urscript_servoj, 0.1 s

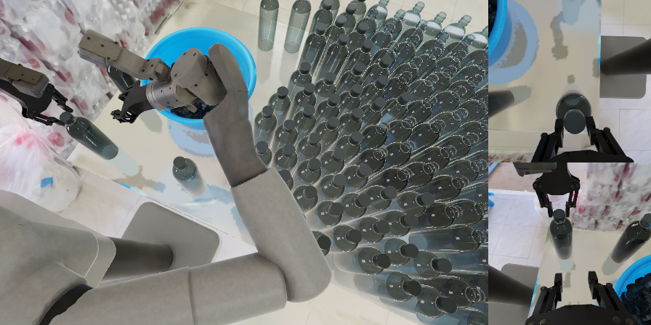R joints 77 53 -63 -107 52 38 66, 338 -17 294, -15 80 -59, 98 18 0, 35. L joints -123 70 104 -129 -54 61 -62, 283 145 227, 4 -38 -92, -100 -9 -1, 31. Camera 164 -384 788, 31 14 -94, 40 -92 0
servoj([1.3511, 0.9290, -1.1054, -1.8630, 0.9119, 0.6611, 1.1451]) # right
rq_move(133) # right
servoj([-2.1554, 1.2260, 1.8232, -2.2444, -0.9506, 1.0588, -1.0798]) # left
rq_move(147) # left

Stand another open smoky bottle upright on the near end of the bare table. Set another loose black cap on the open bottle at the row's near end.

servoj([1.3309, 1.0801, -1.0758, -1.9116, 0.9345, 0.6748, 1.1289]) # right
servoj([-2.1822, 1.2163, 1.8208, -2.2285, -0.9423, 1.0703, -1.1270]) # left
rq_move(101) # left
